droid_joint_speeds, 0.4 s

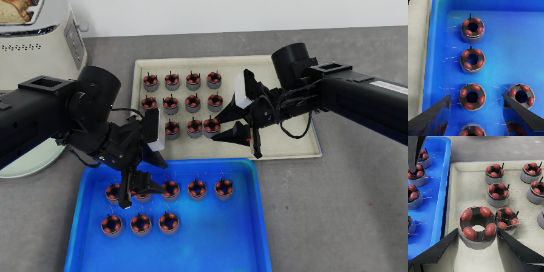R joints 13 134 104 -32 -52 -59, 476 -40 65, 7 84 -54, 100 -8 1, 35. L joints -20 118 91 -51 34 68, 374 68 73, -5 -59 -81, -100 3 4, 47. Camera 74 14 604, 58 -4 -81, -7 -100 0

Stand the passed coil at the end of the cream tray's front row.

[-0.06, 0.14, 0.21, -0.04, 0.01, 0.04, 0.77, 0.04, -0.28, -0.48, 0.19, 0.02, 0.03, 0.46]
